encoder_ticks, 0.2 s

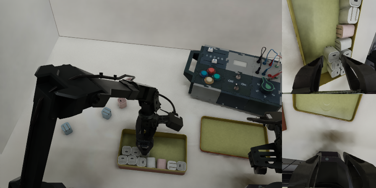R joints -2 -41 71 -1 59 -1, 105 -297 143, 0 0 -100, 1 -100 0, 52. L joints -43 31 18 -16 61 62, 213 35 42, -40 5 -91, -91 10 41, 42. Camera -110 44 820, 57 0 -82, 0 -100 0
2023,1579,2853,2036,2723,2032,52,1564,2398,2255,1870,2745,2757,42

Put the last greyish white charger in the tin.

2023,1579,2853,2036,2723,2032,52,1543,2373,2282,1864,2733,2748,53
